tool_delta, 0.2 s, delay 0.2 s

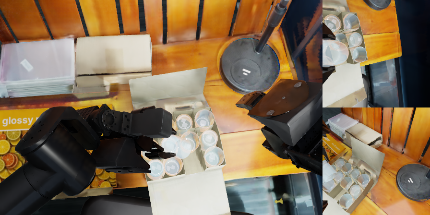R 172 679 179, -41 83 38, 58 55 -60, 94. L 17 809 160, 67 74 -3, -7 2 -100, 40. Camera 974, 0 96 29, 100 0 0

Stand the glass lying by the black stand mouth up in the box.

R518507468497502490501 L532518544490450516487
